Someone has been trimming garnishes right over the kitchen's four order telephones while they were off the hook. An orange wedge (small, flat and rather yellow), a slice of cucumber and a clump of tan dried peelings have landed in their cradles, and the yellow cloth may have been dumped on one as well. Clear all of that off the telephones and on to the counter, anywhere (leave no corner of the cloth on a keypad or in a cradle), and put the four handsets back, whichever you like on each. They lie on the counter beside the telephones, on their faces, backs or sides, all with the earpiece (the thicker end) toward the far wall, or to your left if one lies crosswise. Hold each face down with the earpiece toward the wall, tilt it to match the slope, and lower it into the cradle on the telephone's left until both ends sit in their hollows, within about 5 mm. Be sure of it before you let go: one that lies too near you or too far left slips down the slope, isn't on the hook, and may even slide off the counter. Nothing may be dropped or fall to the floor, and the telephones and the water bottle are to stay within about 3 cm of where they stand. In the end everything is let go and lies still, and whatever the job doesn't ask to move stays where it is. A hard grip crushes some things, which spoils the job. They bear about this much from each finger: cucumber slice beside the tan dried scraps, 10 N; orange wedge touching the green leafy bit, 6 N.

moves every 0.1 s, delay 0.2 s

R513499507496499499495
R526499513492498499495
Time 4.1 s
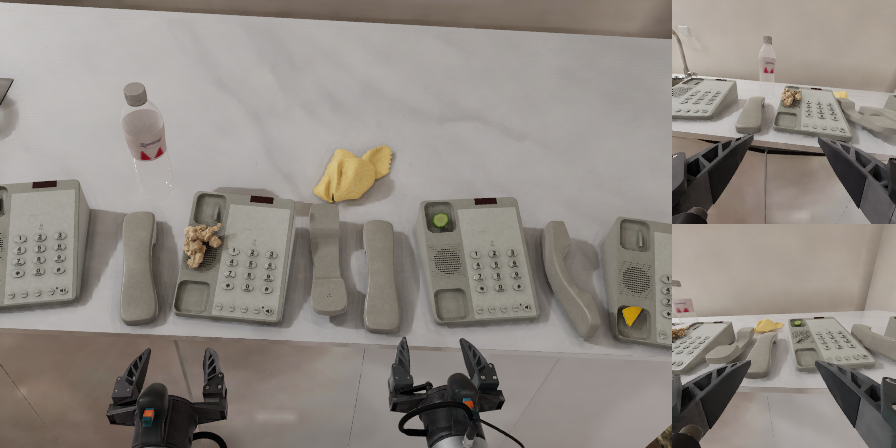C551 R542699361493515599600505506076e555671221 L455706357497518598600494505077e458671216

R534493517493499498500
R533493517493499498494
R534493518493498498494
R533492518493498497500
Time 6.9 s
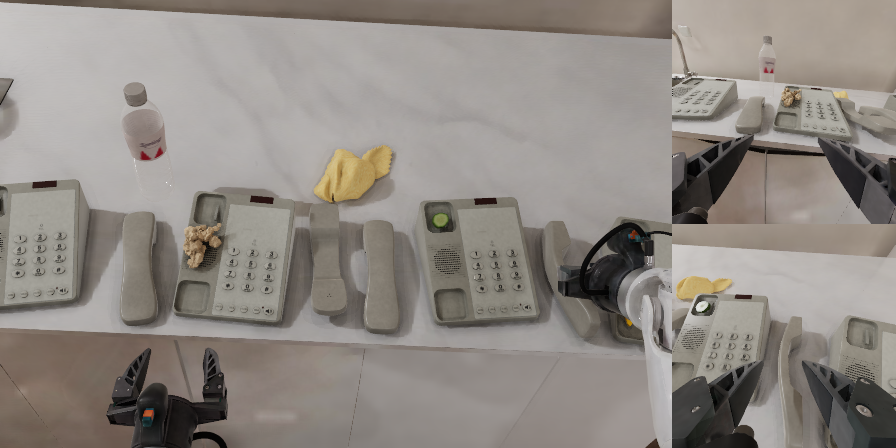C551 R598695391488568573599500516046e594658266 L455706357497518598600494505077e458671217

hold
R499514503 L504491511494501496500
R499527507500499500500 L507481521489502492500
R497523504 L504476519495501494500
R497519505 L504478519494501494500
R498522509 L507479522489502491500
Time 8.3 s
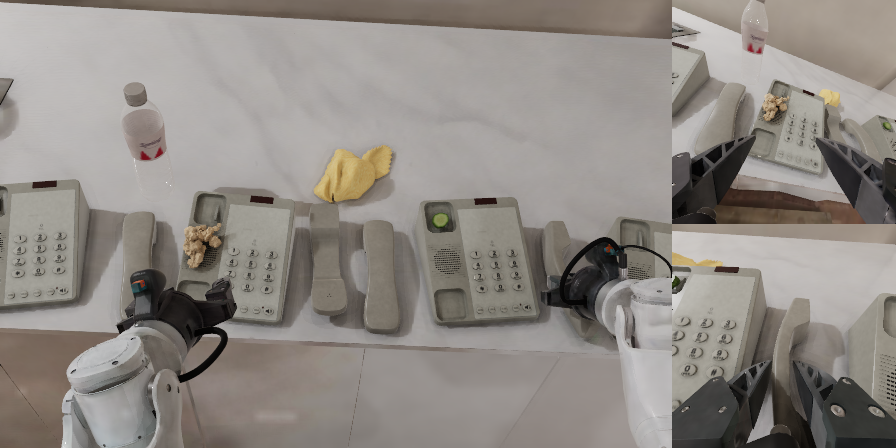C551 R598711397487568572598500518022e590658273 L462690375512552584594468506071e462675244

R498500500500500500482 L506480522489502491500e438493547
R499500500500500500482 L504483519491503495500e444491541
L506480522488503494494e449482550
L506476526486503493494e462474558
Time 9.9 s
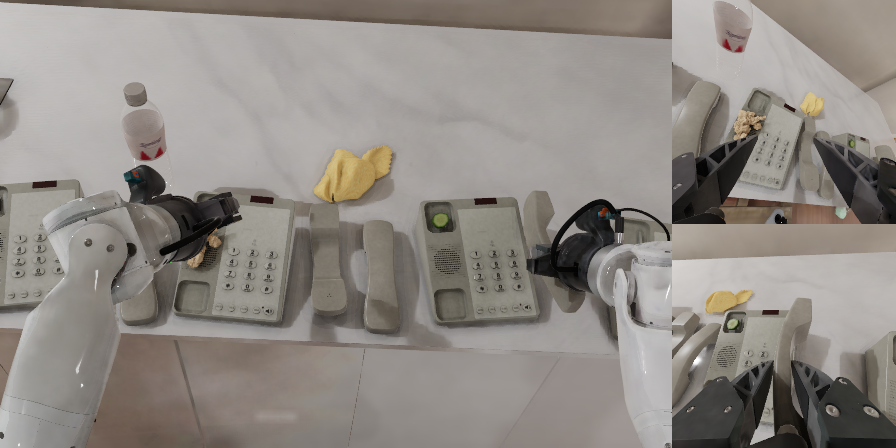C551 R583690396477566571597511521020e590659272 L466675390526566570587452512066e432663274

R464491501502497509490e494504500 Le480490501
R465496500501497508490 Le477488502
R463498500501497509490 L498501500
R462499500501497509490
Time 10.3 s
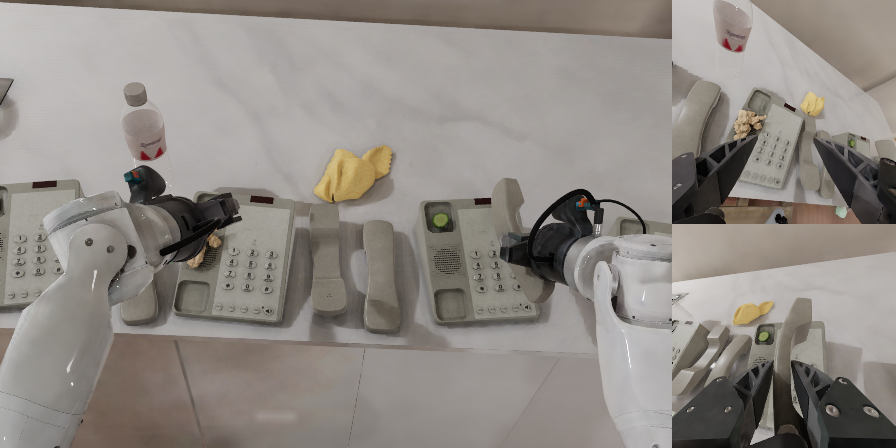C551 R569685396467561572594522525020e586660272 L466675390527566570587452512066e427661274

R463499501501498509490
R463498501501498509490 Le484490502
R463497501501497509490e491503501 Le483490502
R463497501501497509490e493502501
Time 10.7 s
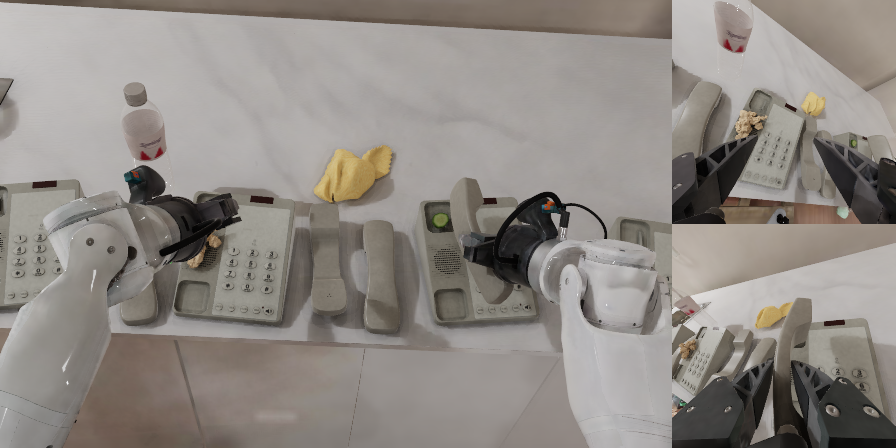C551 R554685396457556570590533529020e580664272 L466675390527566570587452512066e425660275

R464500500501497508490
R463499500501497509490
R462500500500497509490
R462500500500497509490 Le490493501
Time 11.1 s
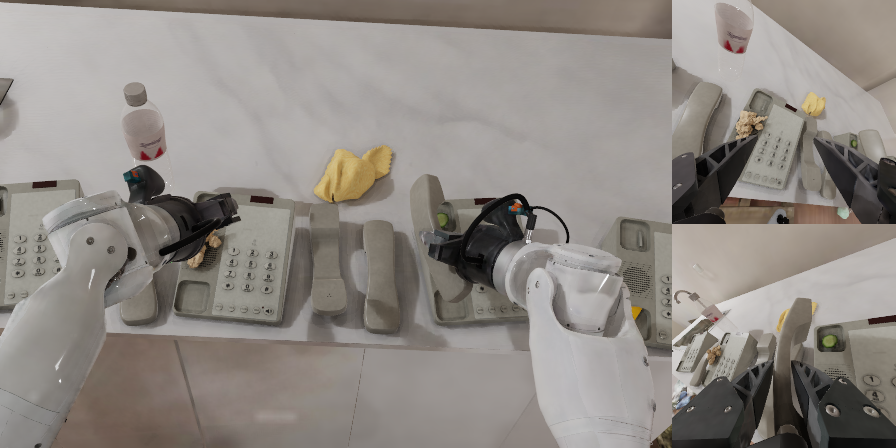C551 R539684395447549569584544533020e575665273 L466675390526566570587452512066e422658275

R462499501501497509490e490502502 Le490493501
R462498501501497509490e492501503
R463499500501497508490
R462498500501497508490
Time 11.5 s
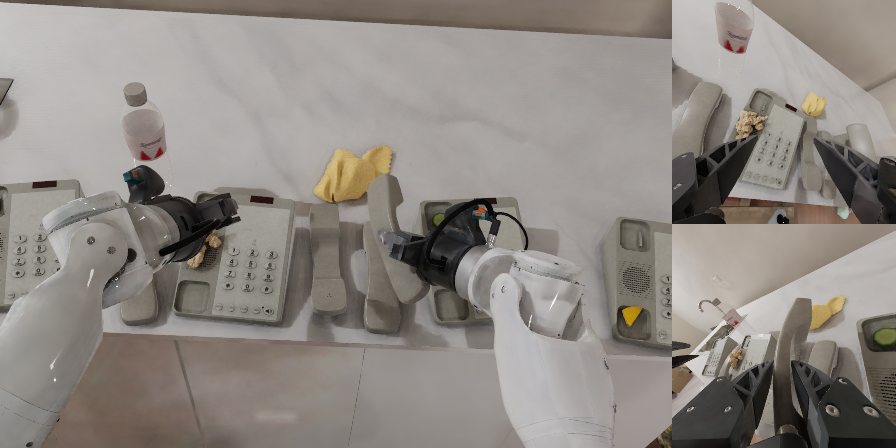C551 R524684395439542567576554536020e569667273 L466675390526566570587452512066e420656275

R461498500501497509490
R462498501501497510490
R462498501500497509490
R462498501500497509490
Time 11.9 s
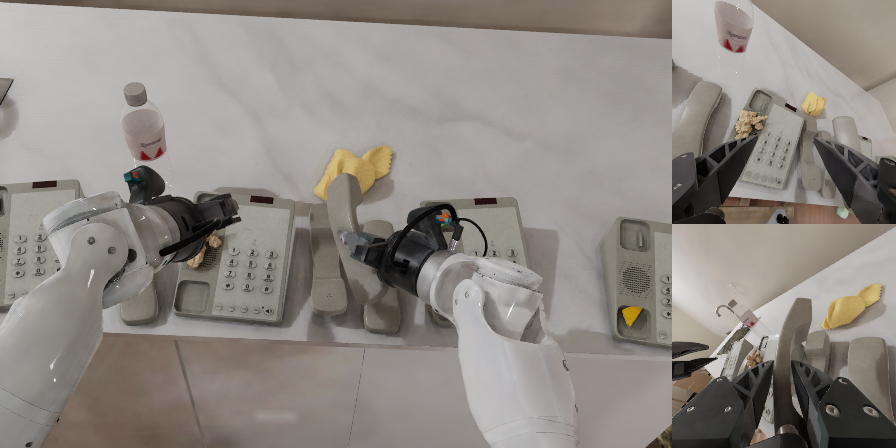C551 R509684394432533565568562539020e563667274 L466676390526566570587452512066e419656275

R461496501501497509490e488498507 Le494496501
R462498500501497509490e488497507 Le494495501
R463498500501497508490
R462498500501497509490
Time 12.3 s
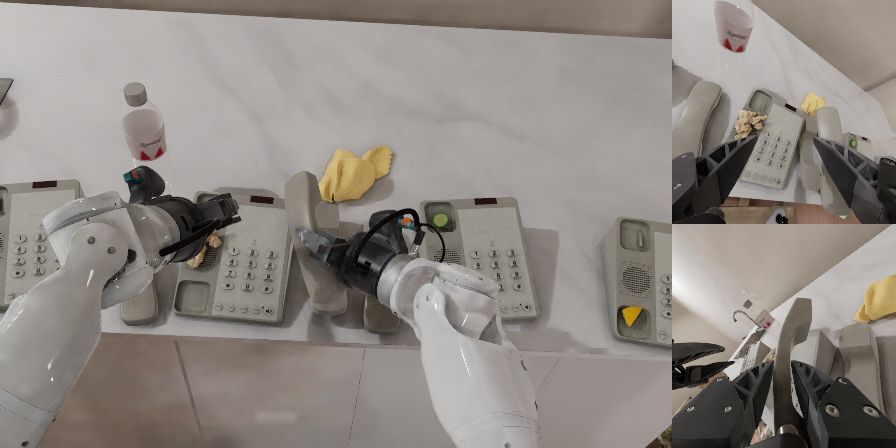C551 R494683394426524563558570542020e557667276 L466675390526566570587452512066e418655275

R464497500501497508490
R477499500500498505490
R482497501500498505490
R482497502501498505490
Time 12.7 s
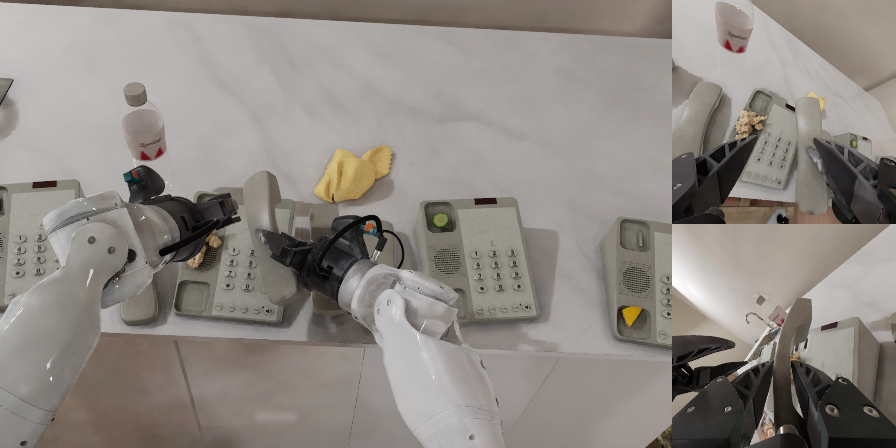C551 R480683393421515560548576544020e551666278 L466675390526566570587452512066e418655276

R482498501501499504490
R485498500500499503490
R488498500500499503490
R490497501
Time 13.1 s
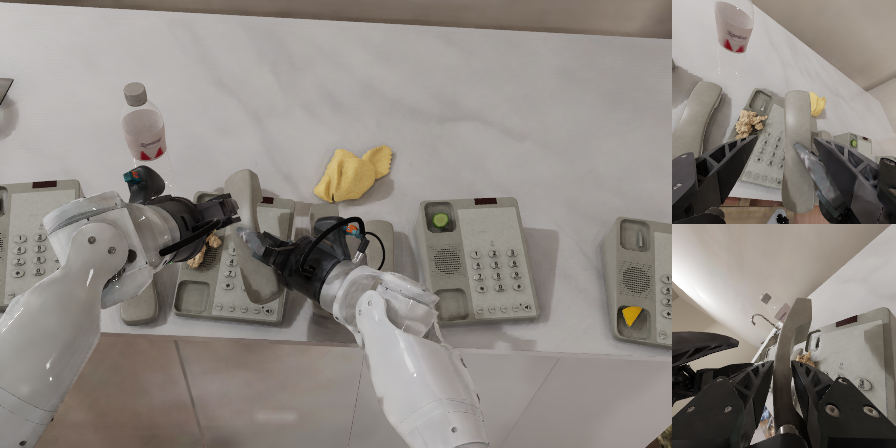C551 R474683393420511559543578545019e547664280 L466675390526566570587452512066e418655276

R491498500500499502490
R491498500501499502490
R492498501501499502490
R492498500500499502490
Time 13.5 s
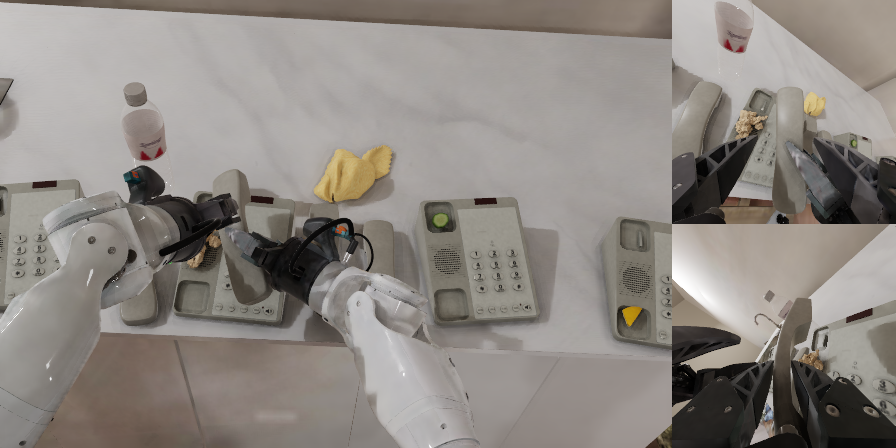C551 R470682393419508558541579546019e545664281 L466675390526566570587452512066e418655276

R495498501
R498498501
R500498501
R500498500
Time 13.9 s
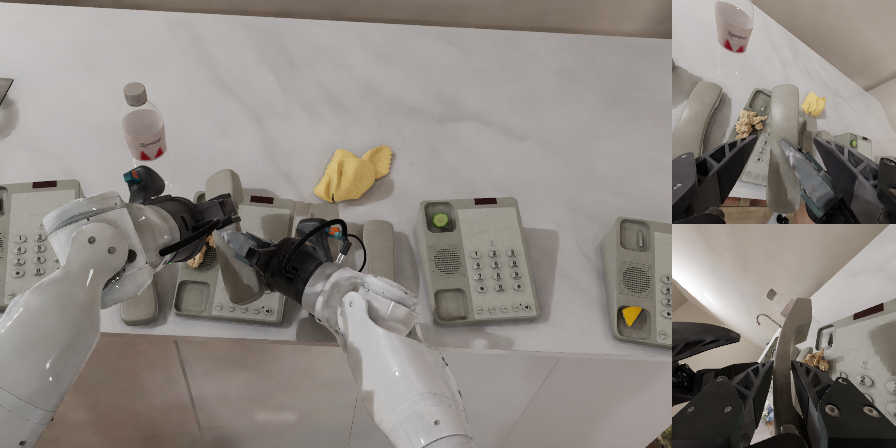C551 R468683393418507557539580546019e544663282 L466675390526566570587452512066e418655276

R500498500
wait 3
L503508507500501498500
L507516515
L507519516500500498500
L508516514
L504514511
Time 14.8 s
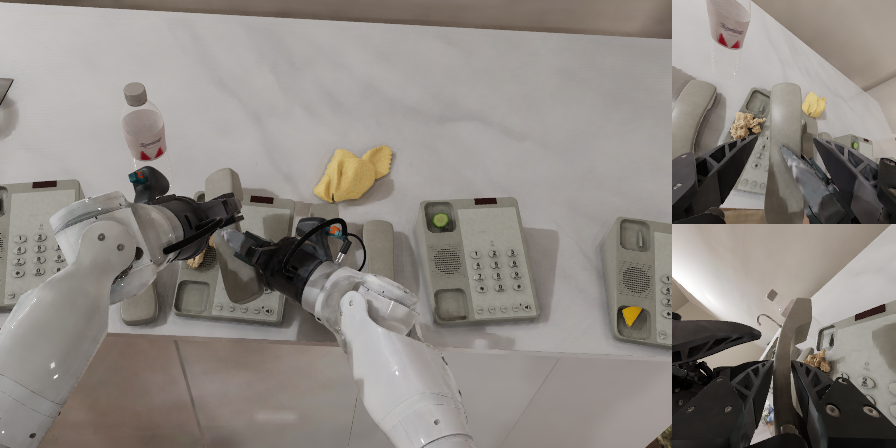C551 R468682393418506557538580546019e544663282 L467679394529565571586450511066e419655277

L505510509
L502505505500500500460
L501501502500500500460
L500500501500500500460
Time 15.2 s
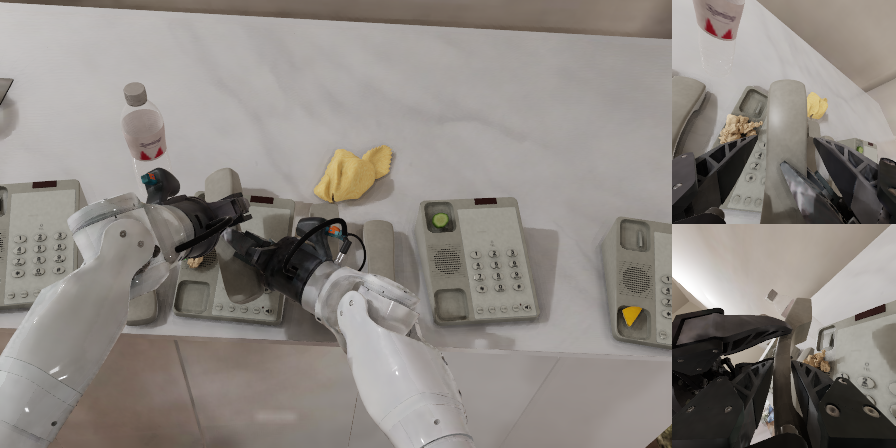C551 R468682393418506557538580546019e544663282 L469684398529565571585449511059e422655280

L499500500500500500460
L499500500500500500460
L499500500500500500460
R500500500500500500518
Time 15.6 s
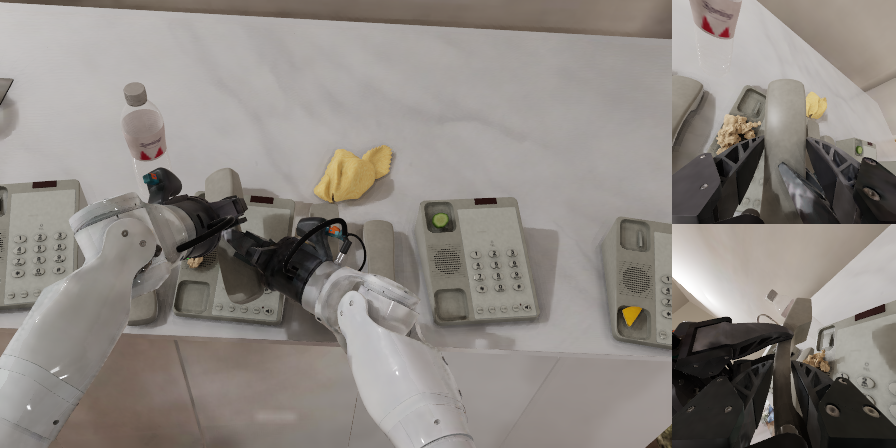C551 R468682393418506557538580546019e544663282 L470684399530564571585449511044e422655280

R500500500500500500518
R500500500500500500514
hold
hold
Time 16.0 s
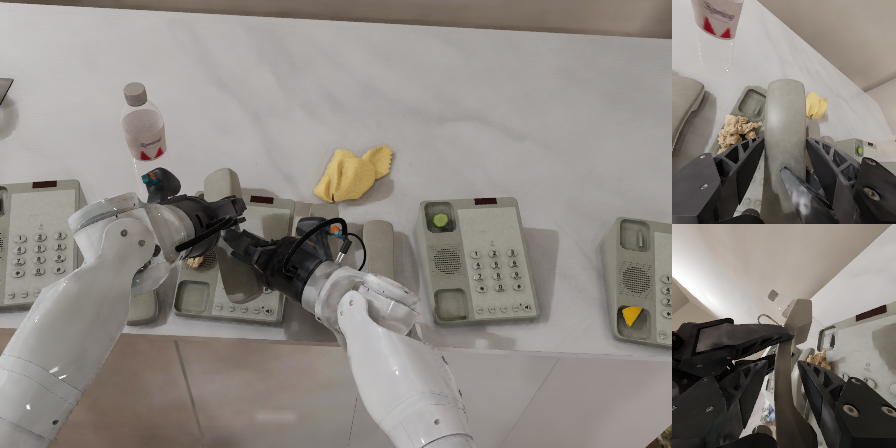C551 R468682393418506557538580546035e544663282 L469684399529564571585449511044e422655280

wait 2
R512500491
R524499482
R523502485
R525505489499502497500
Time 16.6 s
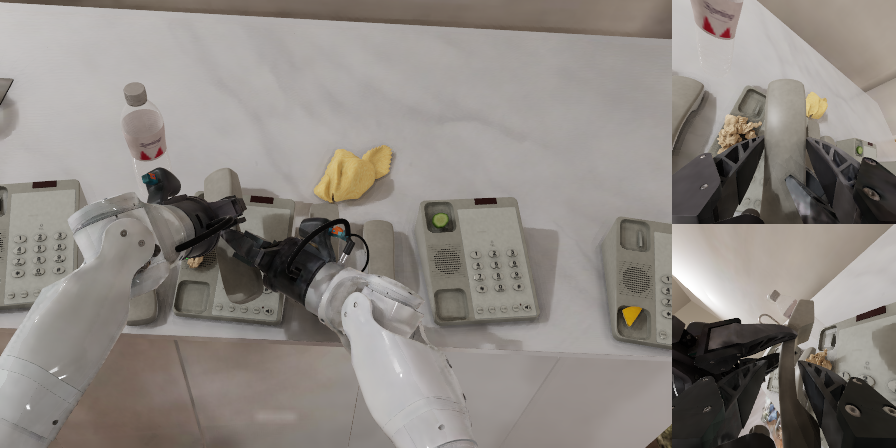C551 R470680391418506556538580547036e546664280 L469684399530564571585449511044e422655280

R531503490498502494500
R534502491498502494500
R531503499497502492500 L486500497500500503490
R528505506496503490500 L471501494499499505490
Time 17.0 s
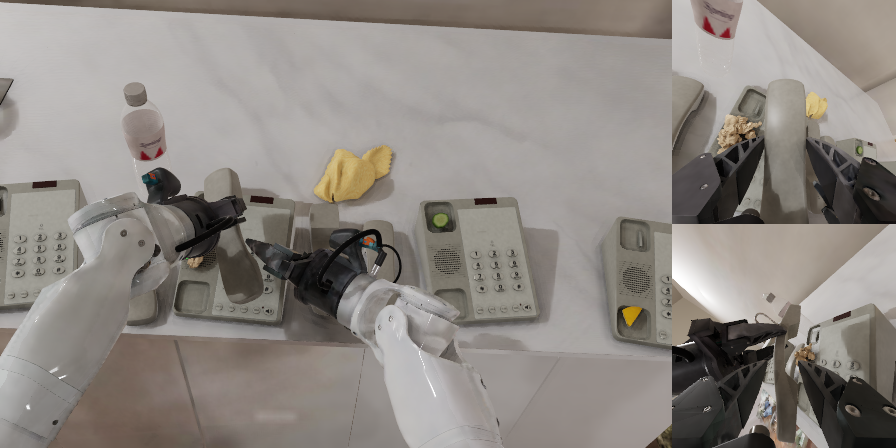C551 R481681387419511558543578545036e552668273 L469684399530564571585449511044e422654280

R528502509497503489500 L463501493499499506490
R518500506499502493500 L478500495500500504490
R519500507499502493500 L478500495500500503490
R523504508496503489500 L472500493499500504490
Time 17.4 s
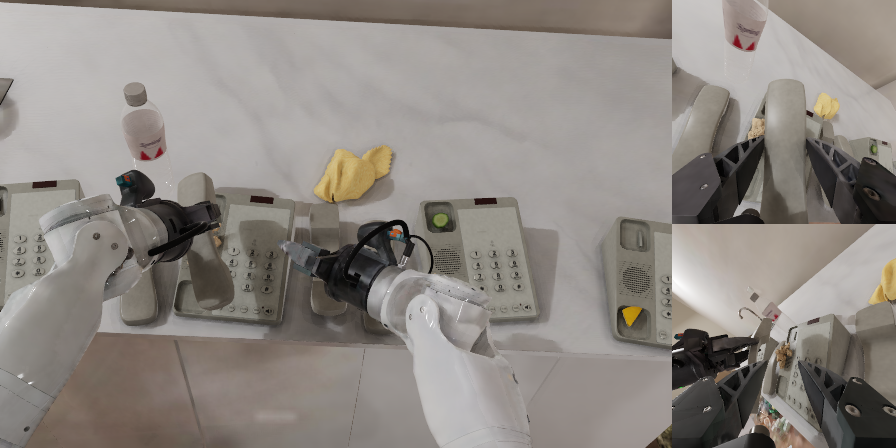C551 R491683388423525559555574540036e557669272 L459685396525567570589455512044e417653277

R529501511497504488500 L463500493499499506490
R518498507499502493500 L478499496500500504490
R518500507498502493500e514495507 L478500495500500504490
R523503508497502490500e517493509 L471501493499500505490
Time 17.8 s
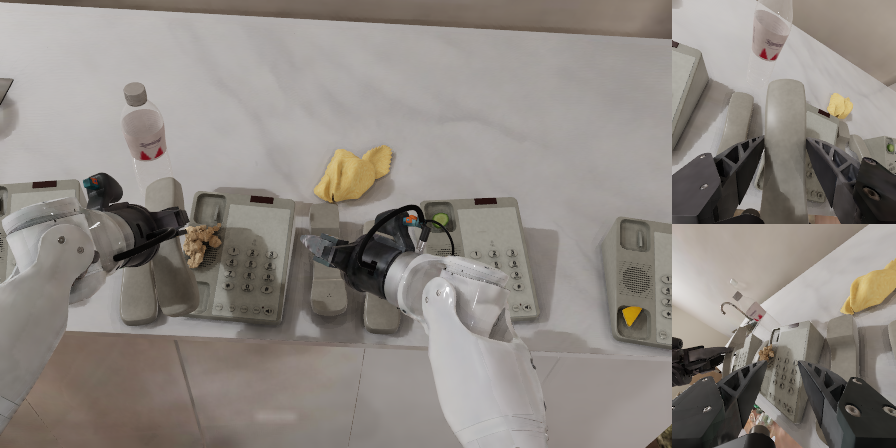C551 R500684392430537561566567535036e559667275 L447685393520569569591461512044e411651273

R528502509497502488500 L463501493499499506490
R517500506498502493500 L478500496500499503490e485488494
R517499507498502493500 L478500495500500504490e484486494
R523503507497502489500e515491510 L472500493499500506490
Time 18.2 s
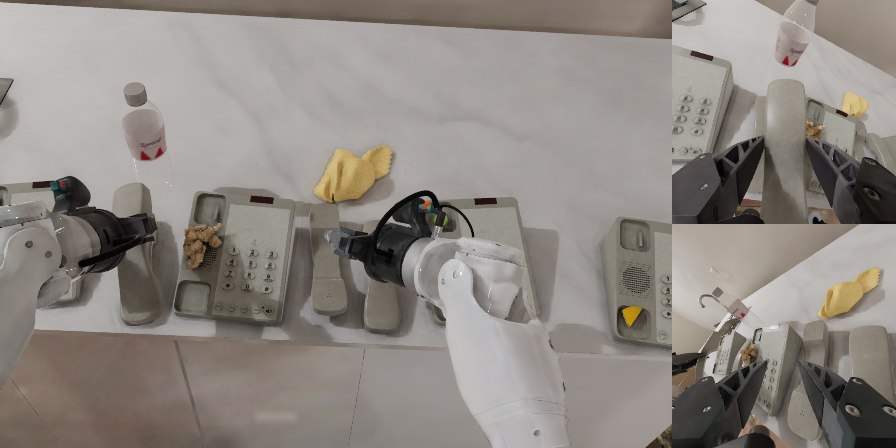C551 R508685395437548561575559531036e564665278 L436685390515571568594467513044e406647270

R528502510497503488500e518489512 L464500493499499506490
R518502506498502492500 L478501495500500503490
R517501506498502493500 L476501495500500504490
R522504507496502490500 L470501493499500505490
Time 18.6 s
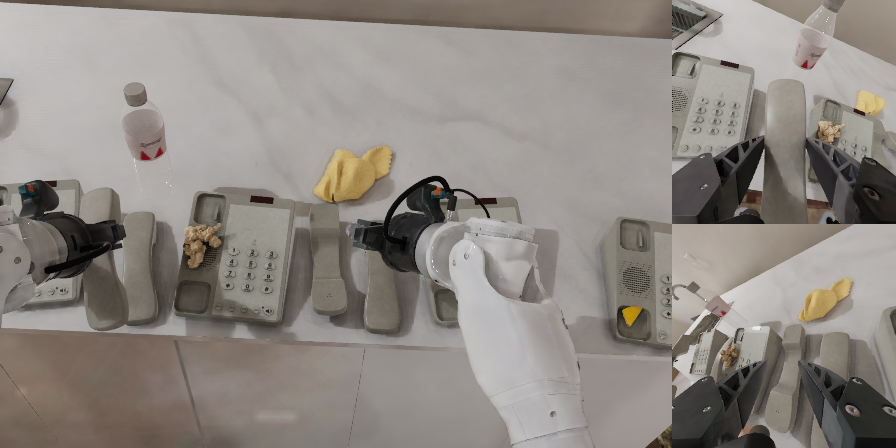C551 R517686398447558562583549526036e568662282 L425685387510573568596474513044e400642267

R527503510496503488500e516486514 L463501492499499506490e484481491
R517501507498502493500e517488509 L476501495499499504490e488485495
R520502506499501491500 L476502497499499504490
R525504507497502489500 L470502498499500505490
